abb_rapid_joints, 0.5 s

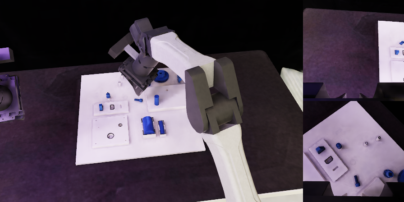R joints 13 135 123 -51 -13 -28, 517 -109 77, 37 33 -87, 69 -72 3, 28. L joints -4 87 78 -41 -3 -3, 377 227 192, 64 0 -77, 0 -100 0, 25. Camera -128 -10 731, 67 -14 -73, -21 -98 -1
T_ROB_R: MoveAbsJ [13.1,135.3,122.5,-50.6,-13.4,-28.1], vmax, fine, tool0;
T_ROB_R: g_MoveTo 27.8;
T_ROB_L: MoveAbsJ [-4.2,86.7,78.0,-41.5,-2.8,-3.2], vmax, fine, tool0;
T_ROB_L: g_MoveTo 25.2;

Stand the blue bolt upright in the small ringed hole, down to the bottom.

T_ROB_R: MoveAbsJ [10.8,139.9,130.1,-57.9,-20.2,-41.0], vmax, fine, tool0;
T_ROB_R: g_MoveTo 27.3;
T_ROB_L: g_MoveTo 25.1;
